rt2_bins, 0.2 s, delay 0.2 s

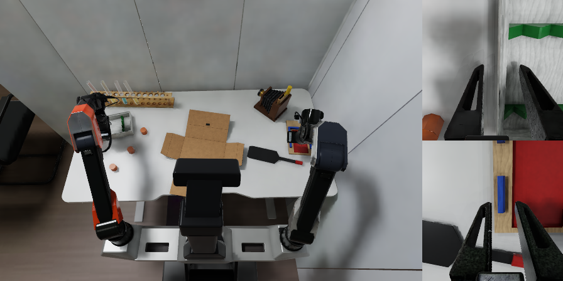R 398 -387 71, 43 -2 -90, -5 -100 0, 19. L 420 477 32, -4 17 -98, 96 27 0, 31. Camera -114 -35 986, 48 2 -88, 2 -100 -1

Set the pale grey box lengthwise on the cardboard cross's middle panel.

0 128 128 128 128 128 128 201 128 128 127 128 128 128 168
